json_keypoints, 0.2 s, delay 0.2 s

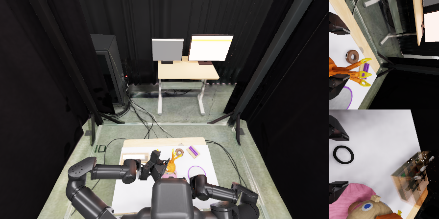R 249 -10 67, 34 61 -72, 88 -48 0, 73. L 407 4 248, 70 -58 -43, -64 -77 0, 75. Camera -42 38 1211, 68 -4 -73, -3 -100 2
{"right": {"points": [208.5, -83.3, 152.9, 207.8, 12.1, 66.5, 289.6, -32.6, 66.8]}, "left": {"points": [323.7, 73.4, 299.3, 376.9, -32.3, 248.0, 437.6, 40.7, 248.4]}}

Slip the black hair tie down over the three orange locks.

{"right": {"points": [204.3, -74.2, 146.7, 203.6, 20.9, 59.7, 285.7, -24.9, 59.8]}, "left": {"points": [323.5, 74.7, 299.9, 376.0, -31.5, 248.5, 437.4, 41.4, 248.8]}}
